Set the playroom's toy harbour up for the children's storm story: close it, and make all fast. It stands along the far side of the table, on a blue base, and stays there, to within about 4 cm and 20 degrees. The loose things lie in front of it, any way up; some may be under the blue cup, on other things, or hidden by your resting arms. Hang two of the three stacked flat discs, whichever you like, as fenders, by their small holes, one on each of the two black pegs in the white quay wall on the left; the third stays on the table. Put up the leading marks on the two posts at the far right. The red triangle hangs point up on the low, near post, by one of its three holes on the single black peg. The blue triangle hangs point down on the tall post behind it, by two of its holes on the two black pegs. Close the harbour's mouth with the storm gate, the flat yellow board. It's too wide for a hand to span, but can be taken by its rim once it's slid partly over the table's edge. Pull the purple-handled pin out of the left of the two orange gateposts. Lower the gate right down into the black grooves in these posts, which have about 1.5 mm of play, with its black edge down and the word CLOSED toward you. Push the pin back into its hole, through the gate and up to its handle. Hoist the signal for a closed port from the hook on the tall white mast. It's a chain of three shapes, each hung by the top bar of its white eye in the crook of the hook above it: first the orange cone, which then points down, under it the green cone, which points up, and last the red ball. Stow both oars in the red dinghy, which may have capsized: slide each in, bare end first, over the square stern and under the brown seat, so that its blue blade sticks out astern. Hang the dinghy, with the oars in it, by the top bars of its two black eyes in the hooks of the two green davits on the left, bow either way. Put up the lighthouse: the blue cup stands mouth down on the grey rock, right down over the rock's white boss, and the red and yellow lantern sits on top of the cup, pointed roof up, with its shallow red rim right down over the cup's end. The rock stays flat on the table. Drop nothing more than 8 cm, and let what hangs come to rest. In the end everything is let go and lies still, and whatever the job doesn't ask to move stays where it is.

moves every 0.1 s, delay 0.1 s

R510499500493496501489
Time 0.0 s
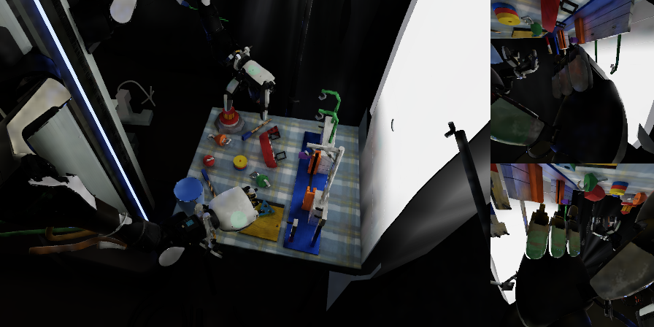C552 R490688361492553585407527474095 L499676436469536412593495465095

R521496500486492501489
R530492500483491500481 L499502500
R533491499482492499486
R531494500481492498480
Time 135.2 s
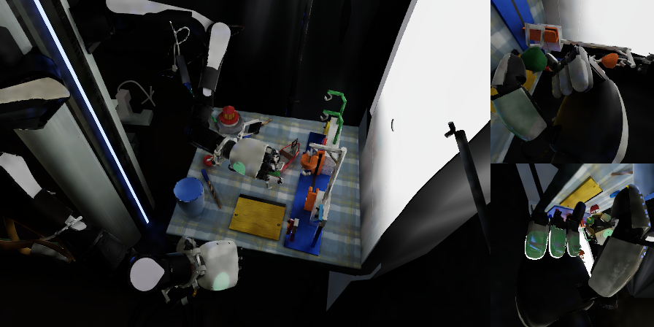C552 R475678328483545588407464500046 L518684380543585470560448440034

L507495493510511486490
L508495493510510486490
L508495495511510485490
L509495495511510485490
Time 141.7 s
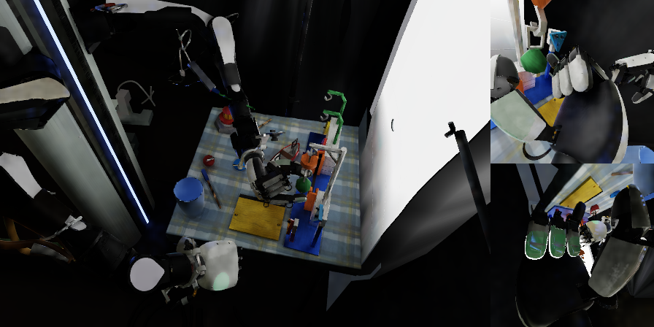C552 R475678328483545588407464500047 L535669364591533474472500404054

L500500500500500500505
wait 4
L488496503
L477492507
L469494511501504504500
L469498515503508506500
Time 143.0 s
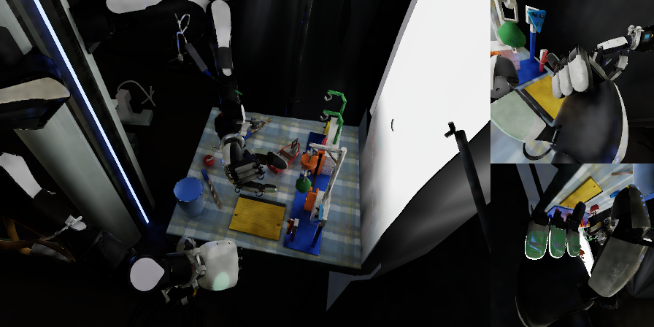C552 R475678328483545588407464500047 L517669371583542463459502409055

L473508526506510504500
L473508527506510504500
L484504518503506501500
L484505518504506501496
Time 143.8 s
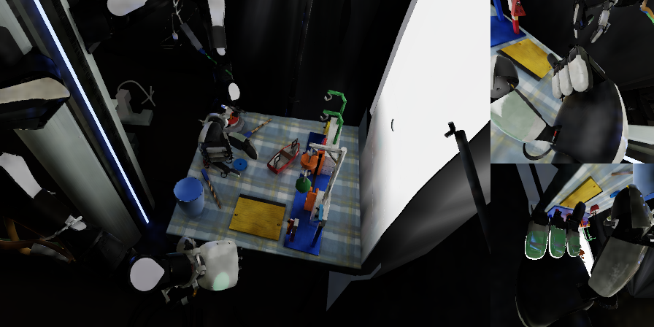C552 R475678328483545588407464500047 L496677387564559450435507424055

L474508524506510504500
L475508524506511504500
L473509524507511505500
L476507521506510504500
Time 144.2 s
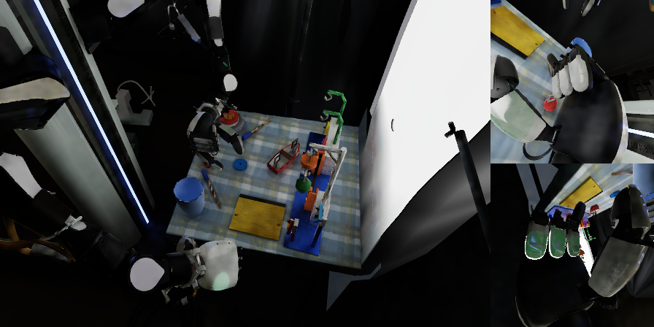C552 R475678328483545588407464500047 L485681396551568447424508436055

L476508521507510505500
L476509521507511505500
L478508520506510504500
L483509516505509504500
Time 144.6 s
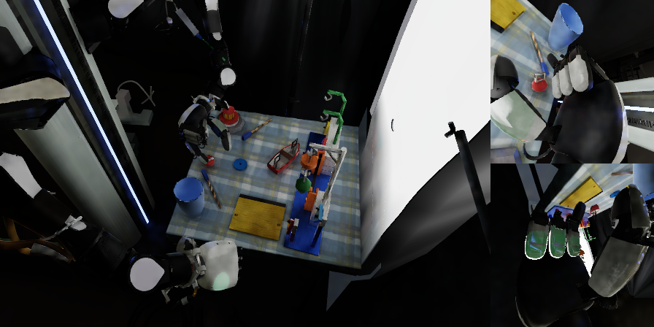C552 R475678328483545588407464500047 L477684402540575447416507447055

L486509512505508504500
L489508509505507503500
L494505506503504502500
L498506503
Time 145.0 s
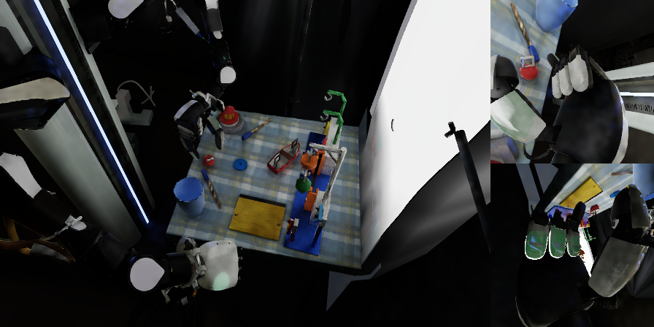C552 R475678328483545588407464500047 L471687407531580448410506456055

L500508502
L499510501
L499509500
L499509500501501500500
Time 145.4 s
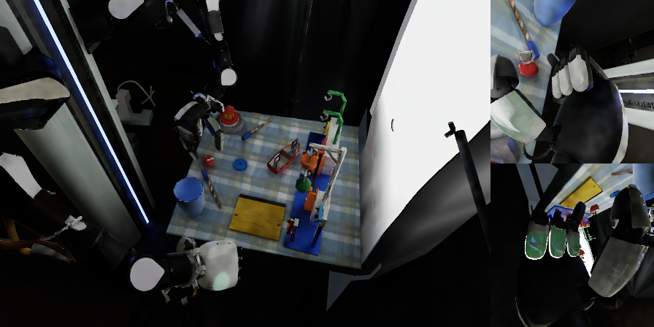C552 R475678328483545588407464500047 L470690407530580448410506457055

L500508501
L500506500
L499503500
hold
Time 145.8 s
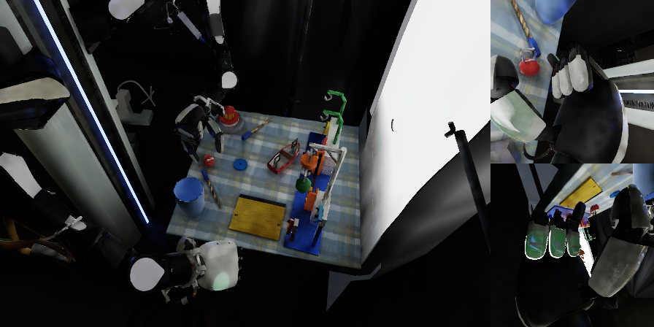C552 R475678328483545588407464500047 L470692407530581449410506458055

hold
hold
L501507501500504500500
L500513502500507500500
L501514502500506500500
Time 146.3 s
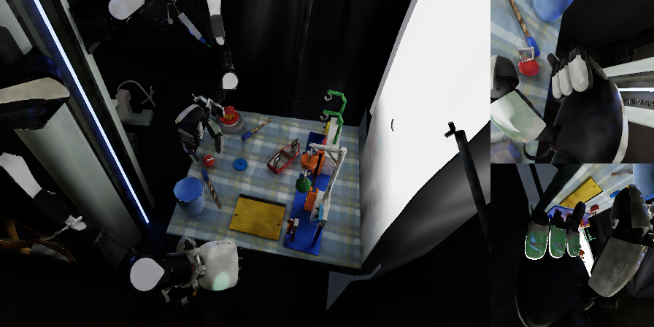C552 R475678328483545588407464500047 L470694408528580447408507462055

L501512501501504500500
L500509500500504500500
L499508499500503500500
L500508500
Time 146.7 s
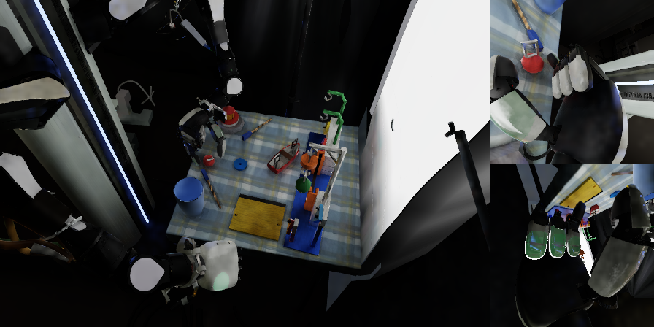C552 R475678328483545588407464500047 L471698408526580446406507466055

L499508500
L499508500
L499506500
L500504500
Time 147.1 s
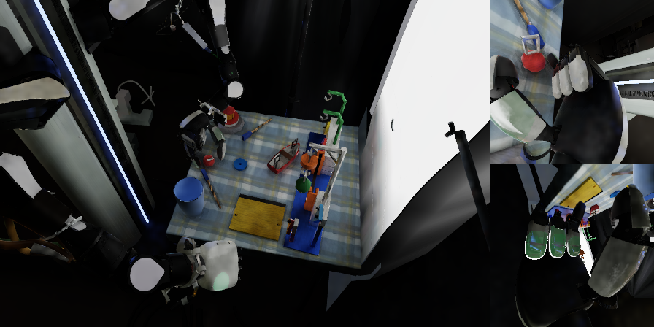C552 R475678328483545588407464500047 L470701408525581446406507467055

hold
L500500500500500500466
L500500500500500500466
L500500500500500500477
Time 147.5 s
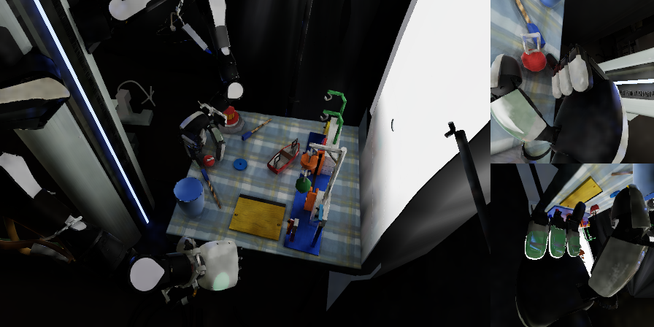C552 R475678328483545588407464500047 L470701408525581446406507467041

L500500500500500500490
L500500500500500500490
L500500500500500500490
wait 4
L500489500
L500478500
L508475494498495499490
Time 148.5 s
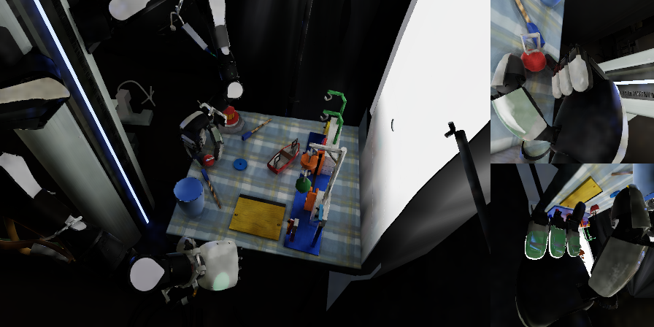C552 R475678328483545588407464500047 L470700408524581447406507467035

L516479489497490498490
L524489483497487498490
L527494478497487497490
L526496479497488497490
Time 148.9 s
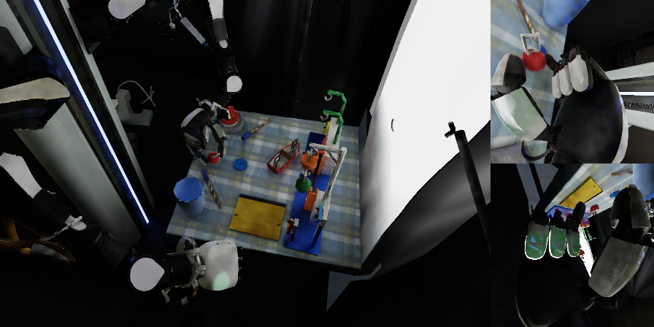C552 R475678328483545588407464500047 L476694404533579448411508455035

L525498477496488498490
L527500476496488498490
L527501476497488498490
L527500476497488498490
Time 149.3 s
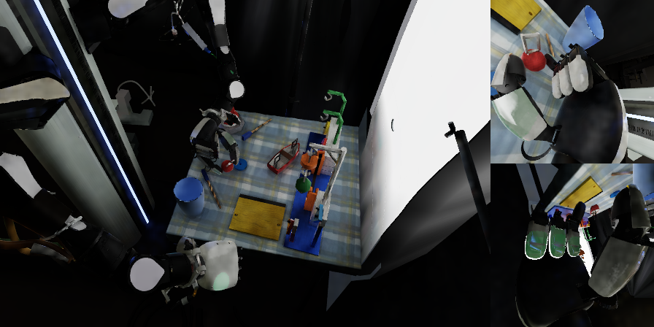C552 R475678328483545588407464500047 L487693396544575451420508441035

L527501475497488498490
L525501476497489498490
L526502475497488498490
L527502474497487498490
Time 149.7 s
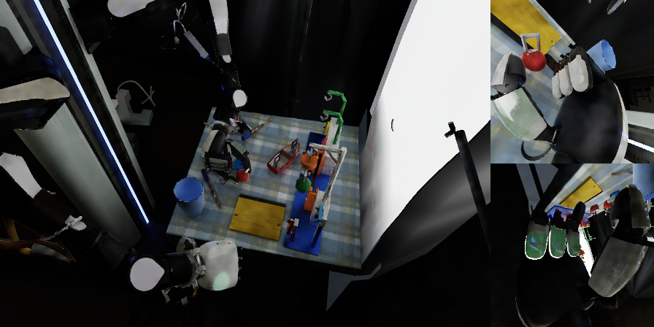C552 R475678328483545588407464500047 L498693387554572456431508428035

L525502475498488498490
L524501475498489498490
L526500474497488498490
L525500475497488499490
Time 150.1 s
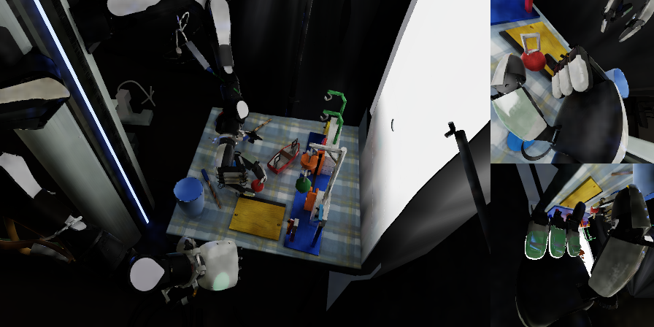C552 R475678328483545588407464500047 L509693379564568464444508417035

L524501476498488499490
L522500478498490499490
L519499481498491500490
L512499486499494500490
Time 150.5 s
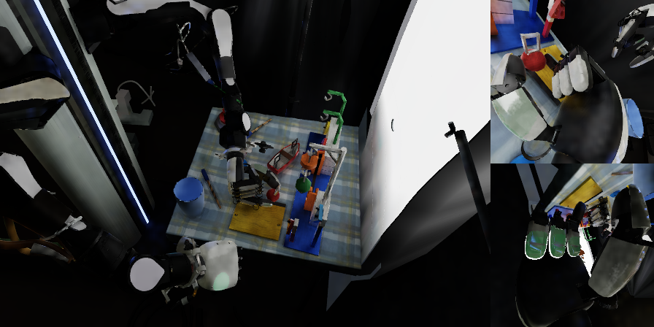C552 R475678328483545588407464500047 L519693371571565473458507409035

L510498489499495500490
L509497491499496499490
L509497492499496499490
L508497493499496500490
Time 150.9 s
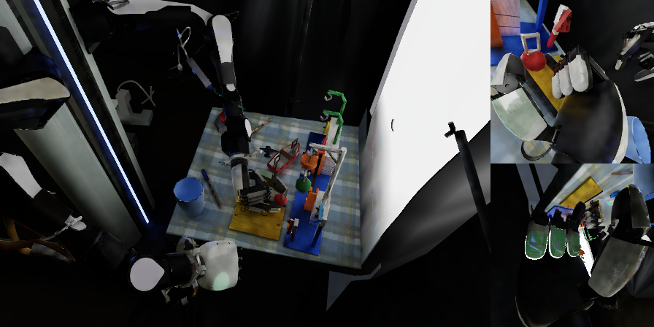C552 R475678328483545588407464500047 L524692368573564477465507406035

L509494494
L511489495
L509490497
L505494499
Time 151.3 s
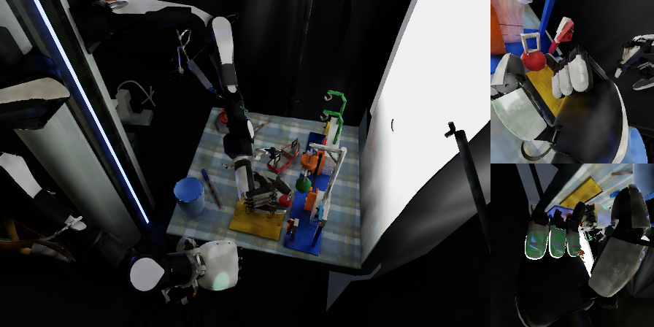C552 R475678328483545588407464500047 L526691366573565479468505406035

L501499500
L501499500
hold
L505499499
L509500497
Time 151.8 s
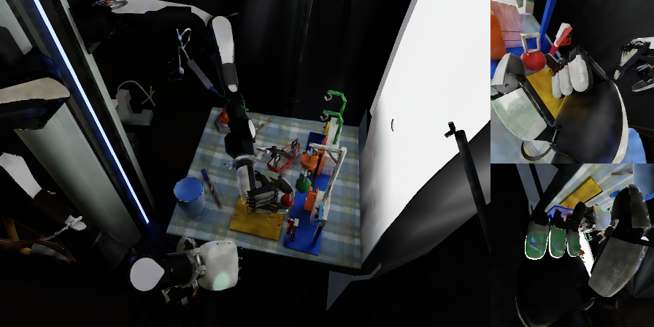C552 R475678328483545588407464500047 L527690366573565478468505406035

L513499497
L513497495
L512495495
L511494495
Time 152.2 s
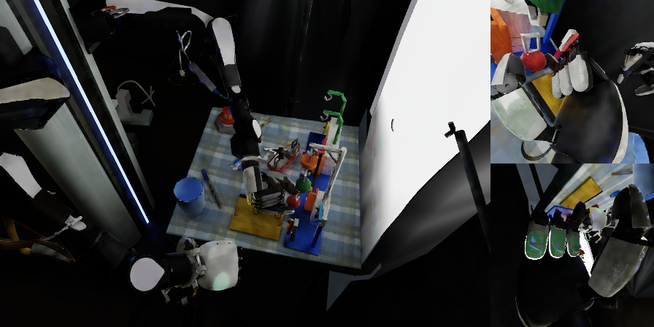C552 R475678328483545588407464500047 L531690365573565479468506405035

L509491495
L507489496
L505487497
L503486498
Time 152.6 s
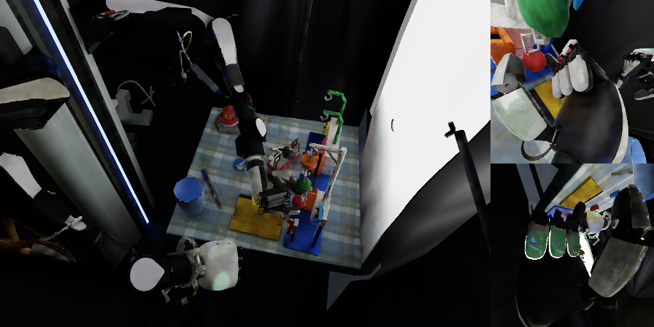C552 R475678328483545588407464500047 L534687364573565478467505406035

L502490499
L501495500
hold
hold
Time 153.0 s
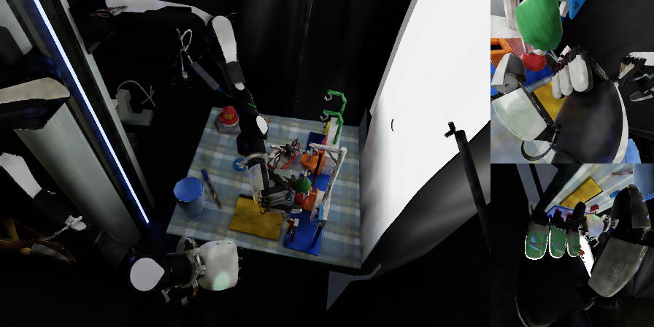C552 R475678328483545588407464500047 L535685363573565479468506406035

hold
L499497501
L499493501
L497494502
L494495502
L495498502
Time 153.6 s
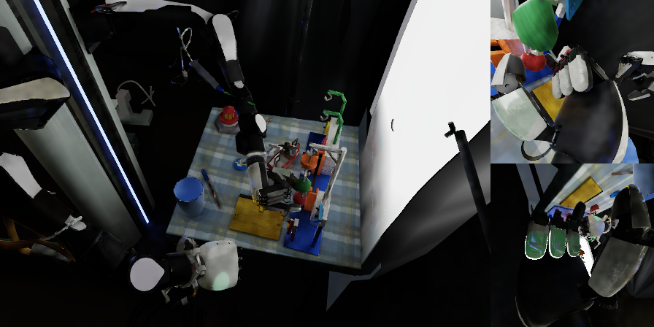C552 R475678328483545588407464500047 L533683364574564478467506406035

L495501502
L496503503
L497503502
L498506501
